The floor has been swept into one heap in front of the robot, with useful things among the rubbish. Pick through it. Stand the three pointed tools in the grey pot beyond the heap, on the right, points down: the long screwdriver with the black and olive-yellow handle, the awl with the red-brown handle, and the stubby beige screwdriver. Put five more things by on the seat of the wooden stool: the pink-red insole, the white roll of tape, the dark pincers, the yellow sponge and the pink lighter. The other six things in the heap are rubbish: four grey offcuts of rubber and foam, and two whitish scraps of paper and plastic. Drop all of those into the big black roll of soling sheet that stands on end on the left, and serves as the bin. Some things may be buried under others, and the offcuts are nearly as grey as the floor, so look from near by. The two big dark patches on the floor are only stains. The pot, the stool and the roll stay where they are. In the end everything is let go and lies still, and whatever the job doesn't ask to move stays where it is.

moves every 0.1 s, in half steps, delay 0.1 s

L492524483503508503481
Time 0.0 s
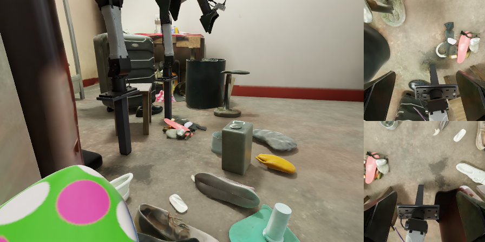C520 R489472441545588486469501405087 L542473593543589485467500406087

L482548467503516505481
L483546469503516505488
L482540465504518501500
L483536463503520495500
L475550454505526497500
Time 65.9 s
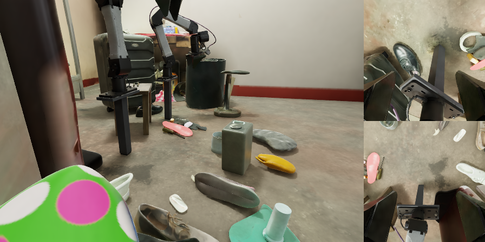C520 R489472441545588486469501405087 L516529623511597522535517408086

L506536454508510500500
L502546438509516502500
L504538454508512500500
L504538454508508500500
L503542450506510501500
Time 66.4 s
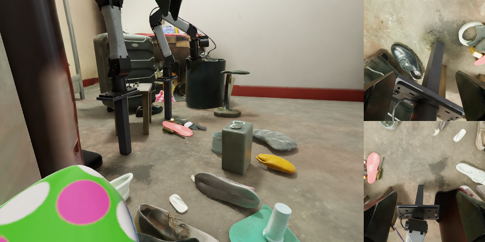C520 R489472441545588486469501405087 L514535613511597523524520405086

L498552437507514505500
L499544453507510505500
L499544451507508503500
L498546445506508501500
L491554432507514505500
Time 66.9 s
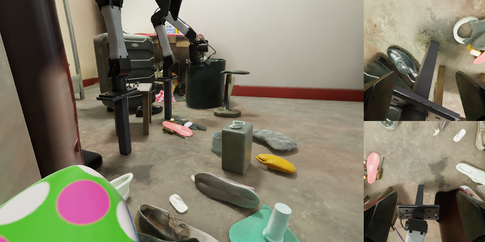C520 R489472441545588486469501405087 L513542603511597523515521403086

L493544450507508505500
L493544450507508503500
L491544445506510501500
L482554432507516505500
L486544450507510503500
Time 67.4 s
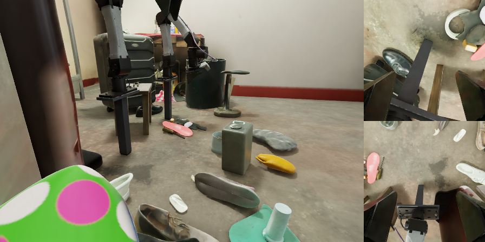C520 R489472441545588486469501405087 L510550589511597524501524403086

L488542447507508503500
L490542437504512501500
L484548422507518503500
L497534433502512500500
L501532426500510498500
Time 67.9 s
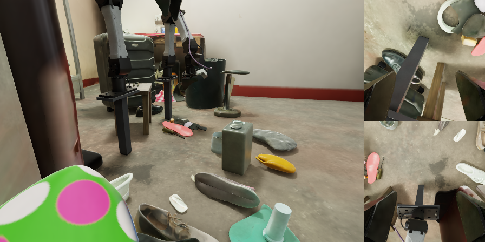C520 R489472441545588486469501405087 L504558579510596527489528405086

L498536420500512500500
L490544410501520504500
L490538428501516504500
L488538431499514504500
L485542427501516506500
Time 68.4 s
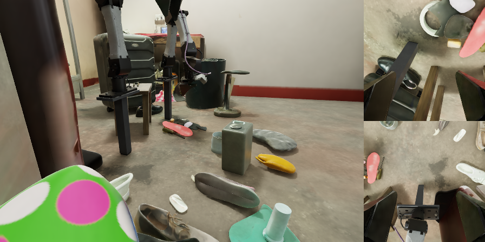C520 R489472441545588486469501405087 L503564566512596526479528406086

L480550414501520506500
L482542430501516506500
L481544435501516506500
L479548435501516506500
L474558424504520507500
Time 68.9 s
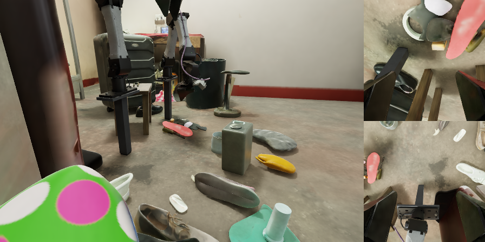C520 R489472441545588486469501405087 L502570553513596524469527409086

L476550442504516507500
L475554444504516507500
L472560449504518507500
L469568444504522507500
L469562454504520507500
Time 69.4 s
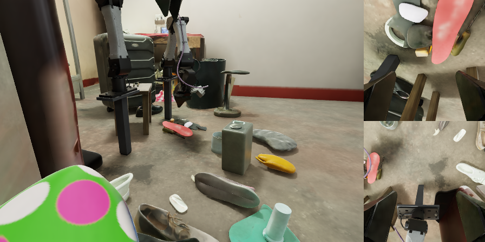C520 R489472441545588486469501405087 L499578540514597522459526412086

L477560470504516507500
L484560485505514505500
L486562493505512505500
L485560495505512505500
L485552495505512505500
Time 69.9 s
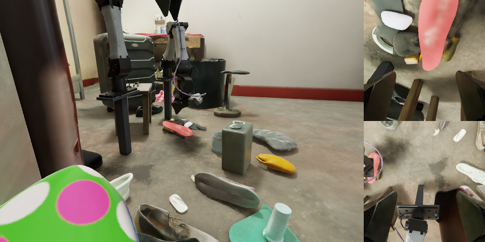C520 R489472441545588486469501405087 L497585535513597521455525414086

L486548493503512505500
L486544493503512505500
L485544497505510505500
L485544499505510505500
L484544500505510505500
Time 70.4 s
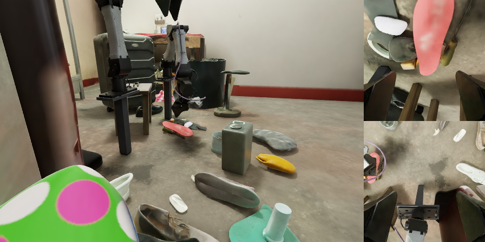C520 R489472441545588486469501405087 L497590534513597520453524415086

L484538502505510505500
L484532502505510503500
L486528503505510503500
L487528505505510503500
L487526507507508505500
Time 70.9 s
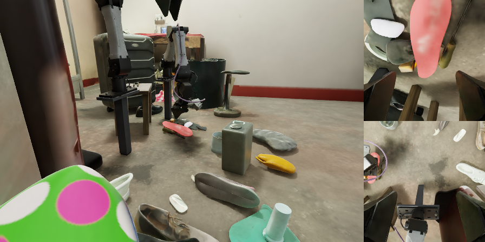C520 R489472441545588486469501405087 L496592533513597520452524416086

L487526507507508505500
L488522509507508503500
L490514509505504503500
L495504503
hold
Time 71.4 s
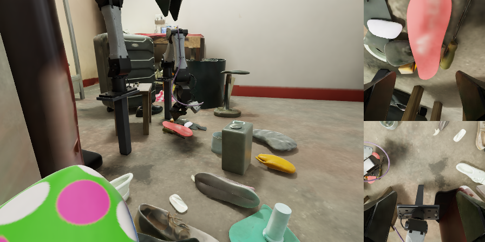C520 R489472441545588486469501405087 L495595534513597522449525418086

hold
hold
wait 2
L502530508
L506558515
L506564515
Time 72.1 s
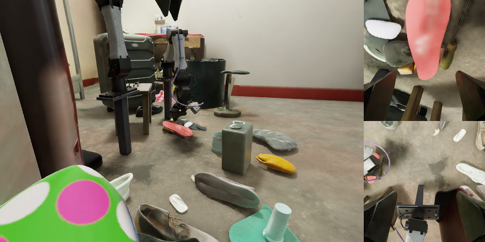C520 R489472441545588486469501405087 L494597534512597522448525418086

L507568515
L515568505493500497500
L520566497491500498500
L520562499493500497500
L517538494493498497500
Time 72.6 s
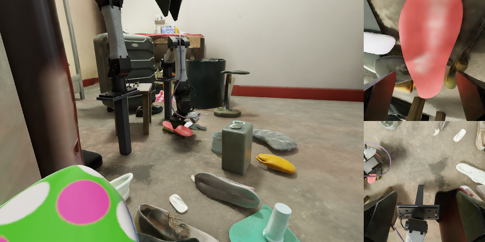C520 R489472441545588486469501405087 L494611539511596525447527419086

L514518491493498497500
L512504489493498497500
L512500489495498497500
L511498493
L509498496
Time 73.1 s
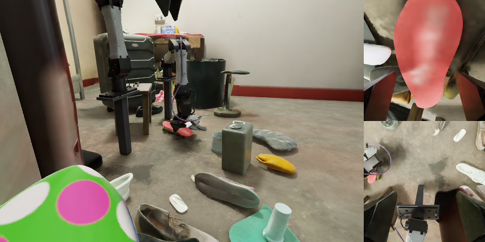C520 R489472441545588486469501405087 L495615539512597523447525419086

L510504500
L508510500
L507516503
L503520505
L502522510
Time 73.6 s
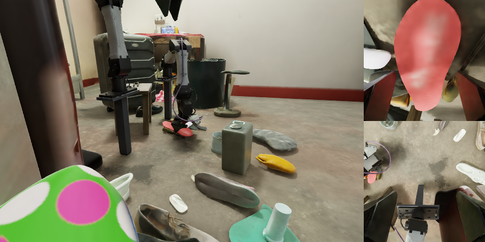C520 R489472441545588486469501405087 L496616538512597522448524418086

L504520507
L505514505
L504508501
L504504501500502498460
L502504502500502498460
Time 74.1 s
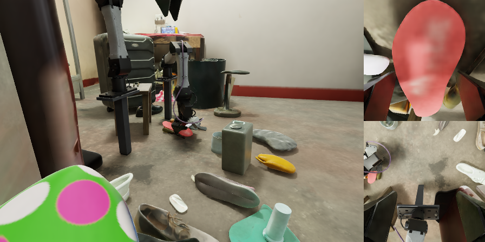C520 R489472441545588486469501405087 L496619539512597522448525418079

L503502503502502498460
L501502504502500498460
L501502504502500500460
L501490504
L501478504
L501458504
L501436504
L501408504
